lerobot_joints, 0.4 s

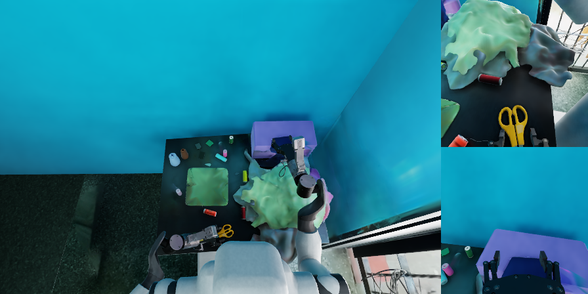R joints 11 10 2 -115 9 51 7, 571 -229 244, 95 14 -27, 15 -99 1, 71. L joints 34 40 8 -127 4 19 -52, 206 74 16, 18 -75 -63, -97 -22 0, 47. Camera 75 50 1198, 45 0 -90, -4 -100 -2
{"right_j1.pos": 11.1, "right_j2.pos": 10.3, "right_j3.pos": 2.4, "right_j4.pos": -115.1, "right_j5.pos": 9.1, "right_j6.pos": 51.5, "right_j7.pos": 7.0, "right_grip.pos": 100, "left_j1.pos": 34.3, "left_j2.pos": 39.5, "left_j3.pos": 8.0, "left_j4.pos": -127.3, "left_j5.pos": 3.8, "left_j6.pos": 19.1, "left_j7.pos": -51.7, "left_grip.pos": 67}

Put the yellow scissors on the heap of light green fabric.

{"right_j1.pos": 11.1, "right_j2.pos": 10.3, "right_j3.pos": 2.4, "right_j4.pos": -115.1, "right_j5.pos": 9.1, "right_j6.pos": 51.5, "right_j7.pos": 7.0, "right_grip.pos": 100, "left_j1.pos": 34.3, "left_j2.pos": 39.5, "left_j3.pos": 8.0, "left_j4.pos": -127.2, "left_j5.pos": 3.8, "left_j6.pos": 18.8, "left_j7.pos": -51.7, "left_grip.pos": 60}
